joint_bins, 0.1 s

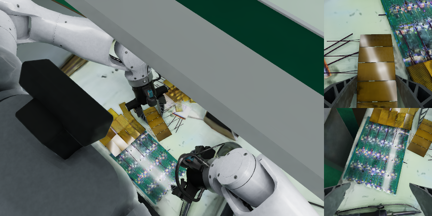R joints 4 -12 -36 -138 29 27 40, 181 -99 116, -11 49 -87, 98 21 0, 82. L joints 37 -33 -3 -105 -14 15 -53, 279 94 14, -15 -47 -87, -95 32 0, 51. Camera 40 -156 815, 32 29 -90, 66 -75 0

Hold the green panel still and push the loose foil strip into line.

126 127 127 129 127 127 125 204 126 129 127 126 128 128 124 121
